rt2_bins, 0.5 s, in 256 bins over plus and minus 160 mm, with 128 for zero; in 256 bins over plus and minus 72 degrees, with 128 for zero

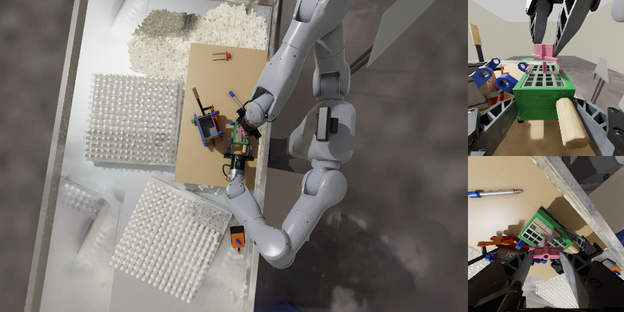R 314 -3 221, 23 19 -95, -66 75 -1, 41. L 317 30 141, 0 -97 -26, -100 0 0, 70. Camera 334 175 1167, 1 -7 -100, -99 -10 0

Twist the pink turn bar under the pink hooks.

0 128 127 123 129 128 129 255 128 128 128 128 128 128 165
